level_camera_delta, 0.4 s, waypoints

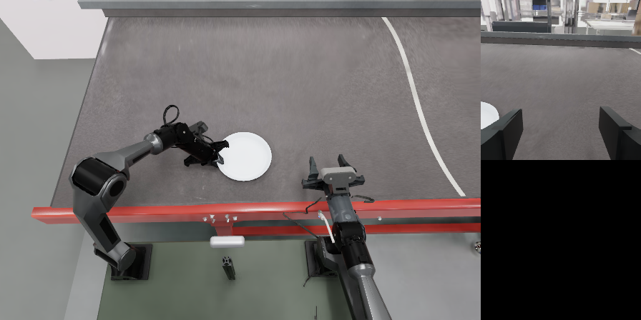R 235 727 390, -5 18 98, 100 -2 6, 75. L -82 870 453, 47 88 6, -86 47 -17, 15. Camera 888, -1 88 47, 100 1 0

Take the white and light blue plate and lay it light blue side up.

R500500500500500500499 L500498501500500501485
